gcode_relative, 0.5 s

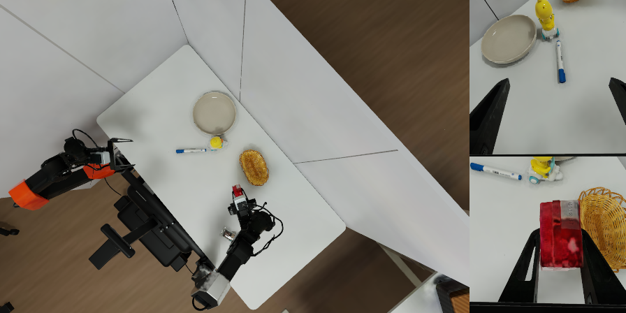R 372 -140 199, 32 78 -54, 92 -38 -1, 29. L 160 245 238, 76 -51 -40, -62 -74 -24, 90. Camera 417 -72 1130, 4 5 -100, 76 -65 0

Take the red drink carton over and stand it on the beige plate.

T1 G91 G1 X-30.4 Y93.7 Z10.4 A0.2 B0.2 C15.1 S18.7
T2 G91 G1 X78.7 Y-67.4 Z21.9 A-0.7 B7.5 C-25.5 S89.6
